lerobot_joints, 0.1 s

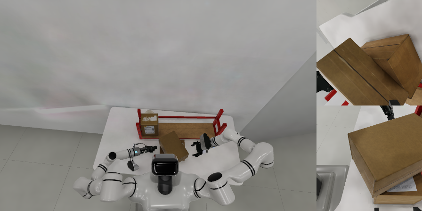R joints 39 49 -151 -87 -44 -49 84, 285 -214 161, 1 53 -85, 100 4 4, 62. L joints -1 -90 119 96 -107 -40 -144, 302 58 161, 37 -82 -44, 50 58 -64, 0. Camera -113 19 1331, 55 2 -83, 1 -100 -1
{"right_j1.pos": 39.3, "right_j2.pos": 49.2, "right_j3.pos": -151.0, "right_j4.pos": -86.9, "right_j5.pos": -43.9, "right_j6.pos": -49.0, "right_j7.pos": 84.0, "right_grip.pos": 100, "left_j1.pos": -0.8, "left_j2.pos": -90.2, "left_j3.pos": 118.8, "left_j4.pos": 95.7, "left_j5.pos": -106.9, "left_j6.pos": -39.5, "left_j7.pos": -144.4, "left_grip.pos": 0}

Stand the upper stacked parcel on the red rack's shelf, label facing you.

{"right_j1.pos": 53.4, "right_j2.pos": 55.9, "right_j3.pos": -154.4, "right_j4.pos": -76.6, "right_j5.pos": -47.8, "right_j6.pos": -59.1, "right_j7.pos": 87.7, "right_grip.pos": 100, "left_j1.pos": 4.8, "left_j2.pos": -95.0, "left_j3.pos": 117.8, "left_j4.pos": 94.4, "left_j5.pos": -109.1, "left_j6.pos": -42.1, "left_j7.pos": -130.3, "left_grip.pos": 0}
